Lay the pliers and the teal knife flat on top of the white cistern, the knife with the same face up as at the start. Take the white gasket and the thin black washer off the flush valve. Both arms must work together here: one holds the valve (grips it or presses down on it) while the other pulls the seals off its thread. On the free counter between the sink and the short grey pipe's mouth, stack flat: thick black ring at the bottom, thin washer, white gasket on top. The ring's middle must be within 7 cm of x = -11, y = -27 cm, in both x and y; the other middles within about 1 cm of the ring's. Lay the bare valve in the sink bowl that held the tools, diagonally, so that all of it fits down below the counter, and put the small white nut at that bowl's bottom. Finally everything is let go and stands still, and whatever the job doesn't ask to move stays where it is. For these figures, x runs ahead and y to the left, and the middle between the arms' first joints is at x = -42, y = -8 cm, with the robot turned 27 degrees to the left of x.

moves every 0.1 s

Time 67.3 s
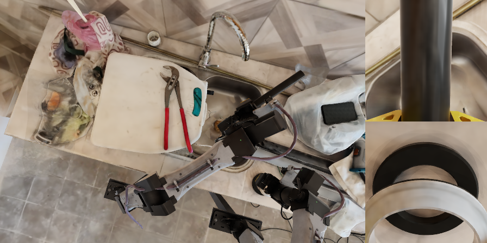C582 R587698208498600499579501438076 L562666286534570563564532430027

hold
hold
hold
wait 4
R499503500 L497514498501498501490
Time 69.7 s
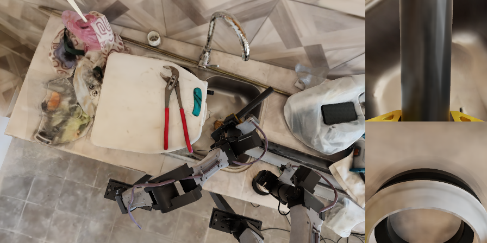C582 R589703211500600502579501438076 L559707282526562574574537444027

R491513489496500503500 L481549499492504499490
R490513489496500502500 L480554502491505497490
R490514489496500503500 L475563500487505503490
R491514489496500503500 L474565497484506506490
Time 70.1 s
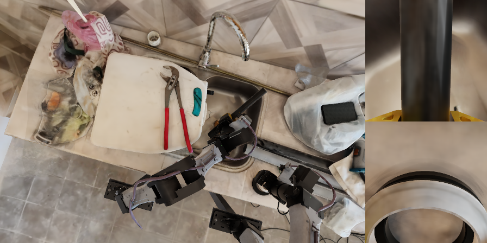C582 R589705211500600502579501438076 L556720284531564570574530440027

R491513489496500503500 L480550495487505506490
R490511489496500502500 L483542494486504508490
R490509489497500502500 L483540493484502511490
R491509489497500502500 L487530496487501508490
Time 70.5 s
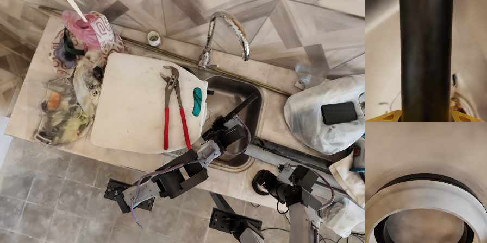C582 R589706211500600502579501438076 L552733282525576560569529434027

R491508490497500502500 L490524499489500506490
R491508490497500502500 L491521500489500507490
R493505492497500502500 L491522500489499507490
R496502495 L491518500491499505490
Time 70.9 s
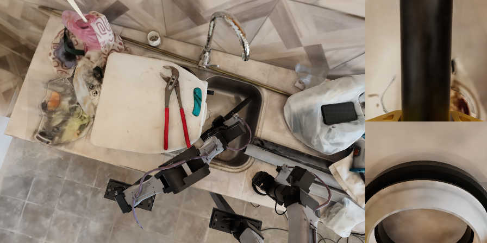C582 R588708209499600500579501438076 L551739282519583553567529431027

R498501498 L490517500492499504490
R498501498 L490515500492499504490
R499500498 L490515500492499504490
L489516499492499505490
